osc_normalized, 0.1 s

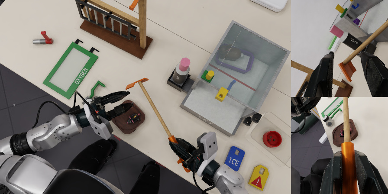R 232 -77 101, 14 93 -35, 76 -33 -56, 17. L 256 88 158, 81 -58 -1, -35 -48 -81, 35. Camera 145 -36 849, 20 12 -97, 52 -85 0

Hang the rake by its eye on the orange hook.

[0.006, -0.011, -0.006, -0.003, -0.004, -0.016, 1.00, -0.027, -0.037, -0.004, 0.073, -0.085, -0.012, 0.15]
